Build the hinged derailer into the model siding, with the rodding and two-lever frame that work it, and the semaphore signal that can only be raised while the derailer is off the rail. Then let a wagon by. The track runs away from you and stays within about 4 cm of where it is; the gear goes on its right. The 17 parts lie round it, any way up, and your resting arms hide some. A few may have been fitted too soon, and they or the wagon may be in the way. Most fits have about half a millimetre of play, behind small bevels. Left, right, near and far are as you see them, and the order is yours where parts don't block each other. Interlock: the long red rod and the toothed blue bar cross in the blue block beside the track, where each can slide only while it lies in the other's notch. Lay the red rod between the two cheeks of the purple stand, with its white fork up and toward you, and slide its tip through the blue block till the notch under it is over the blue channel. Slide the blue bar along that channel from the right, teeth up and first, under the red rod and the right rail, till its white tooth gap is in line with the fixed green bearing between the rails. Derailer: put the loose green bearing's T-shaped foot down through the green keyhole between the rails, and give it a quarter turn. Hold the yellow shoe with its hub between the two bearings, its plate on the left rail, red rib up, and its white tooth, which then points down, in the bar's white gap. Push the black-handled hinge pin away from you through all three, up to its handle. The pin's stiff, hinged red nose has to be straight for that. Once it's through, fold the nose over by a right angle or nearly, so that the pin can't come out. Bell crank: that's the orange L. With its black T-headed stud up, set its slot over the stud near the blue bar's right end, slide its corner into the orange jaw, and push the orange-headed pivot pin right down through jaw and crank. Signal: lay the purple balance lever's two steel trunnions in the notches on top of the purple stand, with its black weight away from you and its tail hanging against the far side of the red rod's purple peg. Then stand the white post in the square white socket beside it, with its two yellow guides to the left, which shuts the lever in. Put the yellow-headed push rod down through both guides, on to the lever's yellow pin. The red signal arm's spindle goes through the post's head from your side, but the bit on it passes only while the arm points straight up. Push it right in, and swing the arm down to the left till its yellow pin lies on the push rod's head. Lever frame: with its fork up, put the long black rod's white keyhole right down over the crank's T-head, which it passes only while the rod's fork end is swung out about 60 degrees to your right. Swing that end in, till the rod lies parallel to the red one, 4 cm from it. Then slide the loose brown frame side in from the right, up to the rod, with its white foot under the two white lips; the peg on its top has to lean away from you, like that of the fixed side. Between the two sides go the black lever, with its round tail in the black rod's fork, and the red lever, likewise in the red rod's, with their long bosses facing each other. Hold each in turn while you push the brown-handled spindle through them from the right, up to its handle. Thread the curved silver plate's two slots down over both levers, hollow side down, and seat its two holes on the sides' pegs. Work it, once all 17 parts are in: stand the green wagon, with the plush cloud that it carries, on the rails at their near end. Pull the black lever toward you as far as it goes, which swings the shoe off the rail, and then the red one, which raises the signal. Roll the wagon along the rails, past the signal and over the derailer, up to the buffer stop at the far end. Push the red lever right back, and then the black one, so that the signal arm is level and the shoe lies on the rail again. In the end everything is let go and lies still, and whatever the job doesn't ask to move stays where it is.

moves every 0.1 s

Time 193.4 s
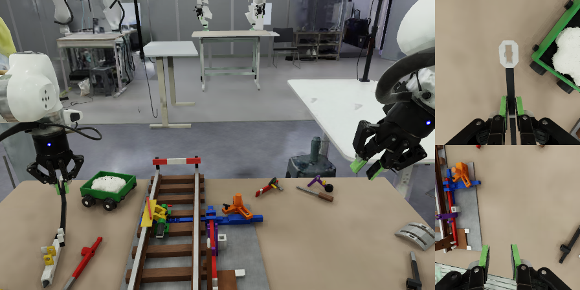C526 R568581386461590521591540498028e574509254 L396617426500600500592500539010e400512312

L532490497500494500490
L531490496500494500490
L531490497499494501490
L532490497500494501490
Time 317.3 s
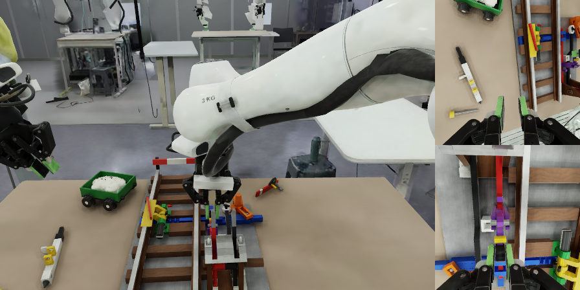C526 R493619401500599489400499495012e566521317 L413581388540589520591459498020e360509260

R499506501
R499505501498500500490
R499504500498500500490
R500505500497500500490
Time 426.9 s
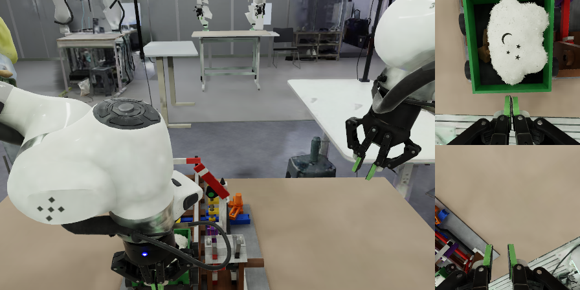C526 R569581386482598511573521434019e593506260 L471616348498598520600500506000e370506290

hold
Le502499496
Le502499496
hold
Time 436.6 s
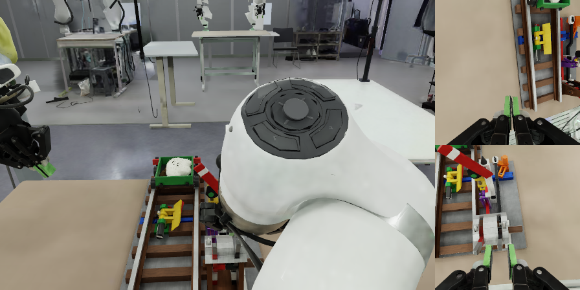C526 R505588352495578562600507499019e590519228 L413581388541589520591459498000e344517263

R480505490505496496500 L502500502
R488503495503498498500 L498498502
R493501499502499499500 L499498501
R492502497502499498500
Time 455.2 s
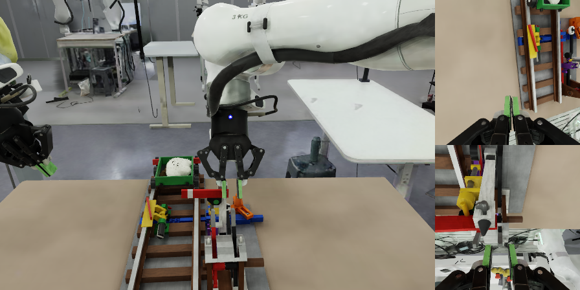C526 R504591380502588453600501506021e576520321 L413581389540589520591459498000e344516264

R500500496
R500499496
R500499497
R500499497
R500499497
R500499497
R500499497
R500499497
R500499498
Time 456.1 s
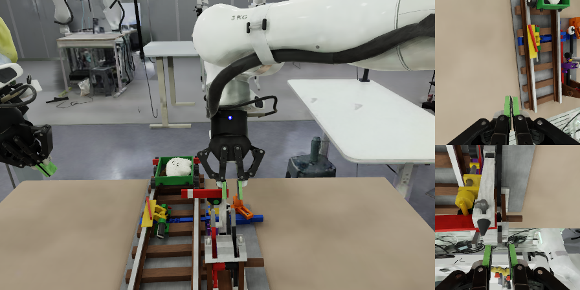C526 R504591380503588453600500506021e576520320 L413581389540589520591459498000e344516264

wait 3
R510493500503501502500
R520487501507502503500
R530488501510502505500
R531496500510502506500
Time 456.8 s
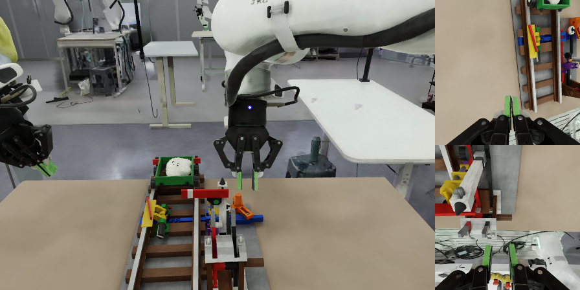C526 R513586381497593462600504504021e580513309 L413581389540589520591459498000e344516264

R531503502509503506500
R532501503509503506500
R531498501510503506500
R531498500510503506500
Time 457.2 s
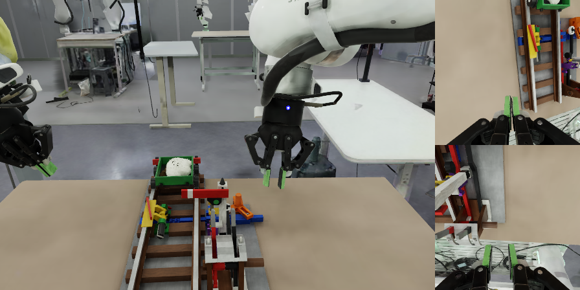C526 R526585382488596476599512500021e583507291 L413581389540589520591459498000e344516264

R532499501510503506500
R531499503510502506500
R531499502510502506500
R531499501509503506500
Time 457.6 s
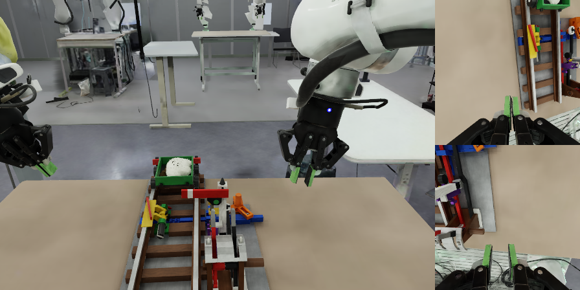C526 R539584383479597490598521498021e583505275 L413581389540589520591459498000e344516264

R531498502509503506500
R531498503510503506500
R531498502510503506500
R531498501510502506500
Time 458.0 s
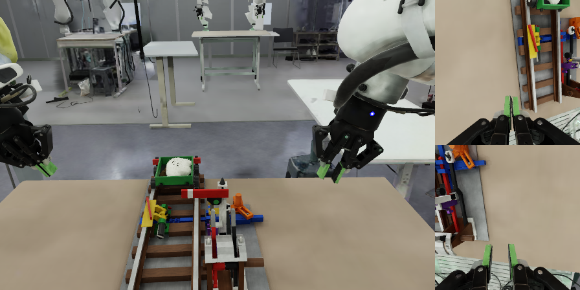C526 R553583385471595505596530497021e584506264 L413581389540589520591459498000e344516264

R517499500505501504500
R514500501504501504500
R515499503505501504500
R521498502507502504500
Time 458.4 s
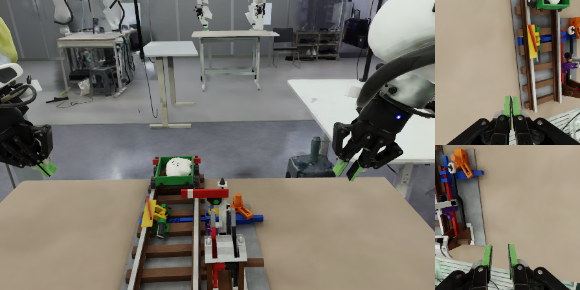C526 R560582386465593513593535498021e584506259 L413581389540589520591459498000e344516264

R512500499504501502500
R506500500503500501500
R508500502503500502500
R510500501503501502500
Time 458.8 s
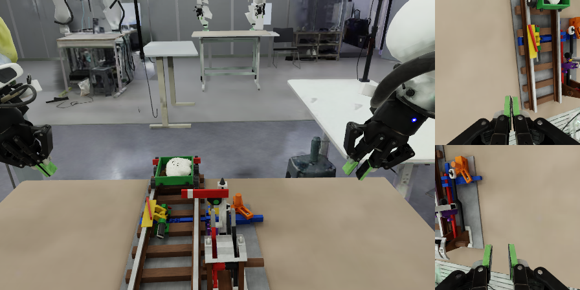C526 R564581386463591517592538498021e585507256 L413581389540589520591459498000e344516264

R508500499502501502500
R506499500502500501500
R508499501502500502500
R508500501502501502500
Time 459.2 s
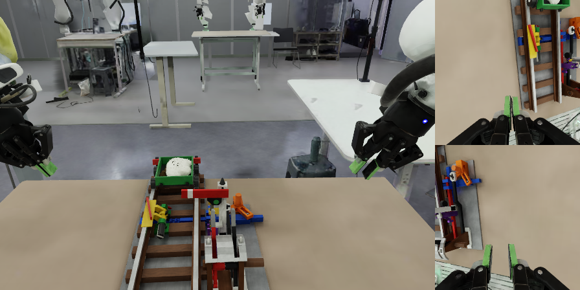C526 R567581386461590520592540498021e585507255 L413581389540589520591459498000e344516264

R505500500
R501501500
hold
hold
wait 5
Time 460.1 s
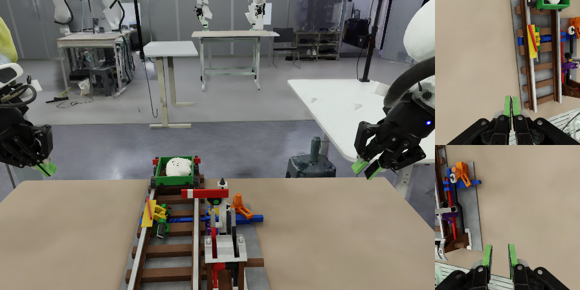C526 R568581386460589521591541498021e585507254 L413581389540589520591459498000e344516264

L499500500500500500540
L499500500500500500540
L500500500500500500540
L500500500500500500540
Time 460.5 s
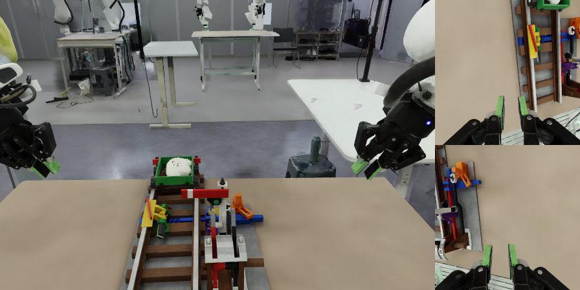C526 R568581386460589521591541498021e585507254 L413581389540589520591459498023e344516264

L500500500500500500540
L500500500500500500540
L500500500500500500540
L500500500500500500536
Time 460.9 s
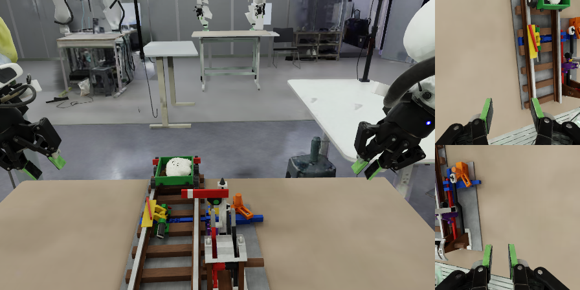C526 R568581386460589521591541498021e585507254 L413581389540589520591459498057e344516264

L500500500500500500527
L500500500500500500519
L500500500500500500511
hold
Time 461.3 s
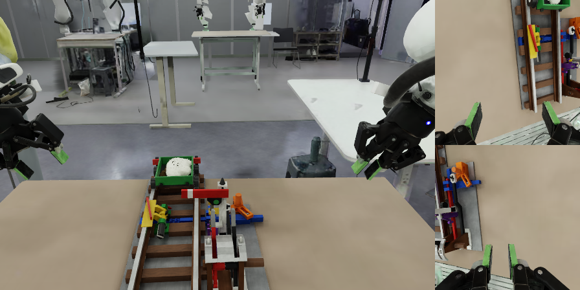C526 R568581386460589521591541498021e585507254 L413581389540589520591459498080e344516264

hold
hold
hold
hold
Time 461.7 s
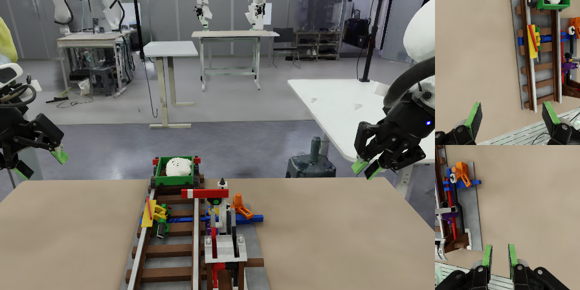C526 R568581386460589521591541498021e585507254 L413581389540589520591459498080e344516264

hold
hold
hold
hold
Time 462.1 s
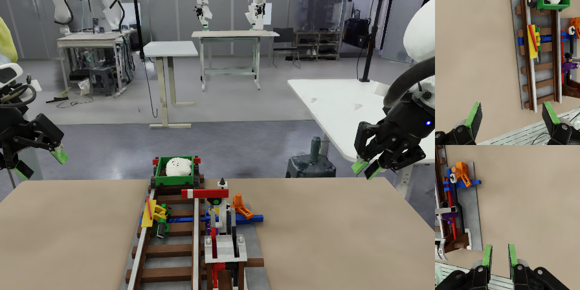C526 R568581386460589521591541498021e585507254 L413581389540589520591459498080e344516264

hold
hold
hold
hold
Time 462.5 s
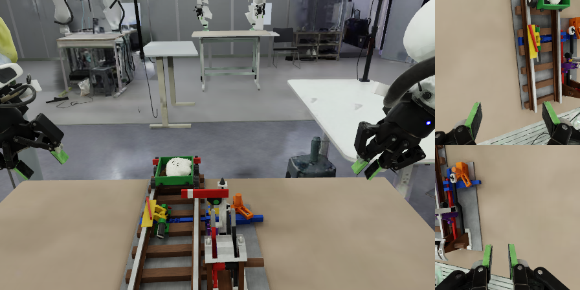C526 R568581386460589521591541498021e585507254 L413581389540589520591459498080e344516264

done
